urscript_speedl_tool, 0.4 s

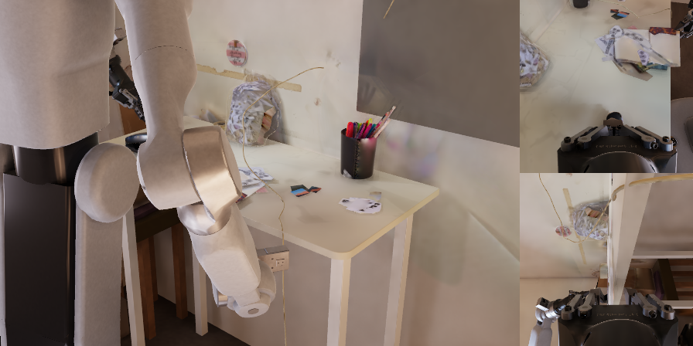R -82 593 1200, -21 0 98, 0 100 0, 35. L -280 511 1532, 58 77 -29, -44 0 -90, 0. Camera 596, 0 39 92, 100 0 0

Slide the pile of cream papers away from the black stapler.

speedl(in_tool([-0.070, -0.017, -0.026, -0.50, 0.00, 0.00]), a=5) # right
rq_move(166) # right
speedl(in_tool([0.000, 0.000, 0.000, 0.00, 0.00, 0.00]), a=5) # left
rq_move(255) # left
